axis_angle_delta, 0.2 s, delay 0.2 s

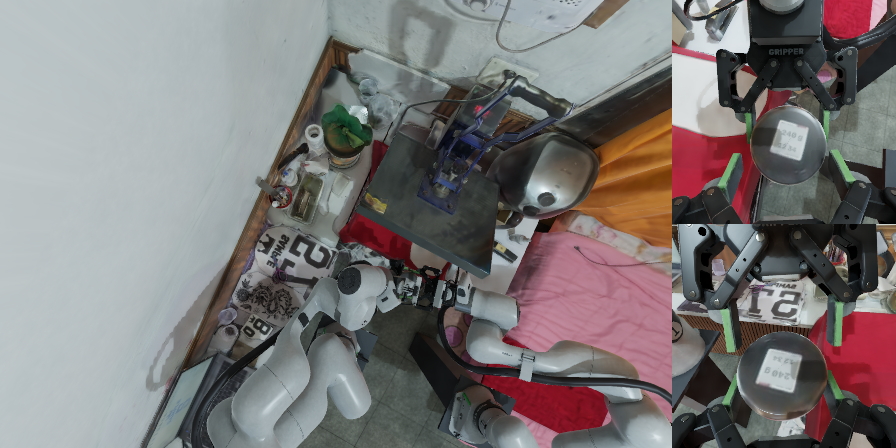R 331 197 183, -18 86 -47, 98 21 -1, 83. L 330 219 212, 13 -56 -82, -97 -23 0, 91. Camera 377 489 1319, 3 2 -100, 41 -91 0

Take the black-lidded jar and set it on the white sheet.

right position: 0.0 -2.6 -0.1; rotation: 0.00 0.98 -0.21 0.1; gripper: 4.3
left position: -0.3 6.3 4.0; rotation: 0.44 0.14 0.89 13.1
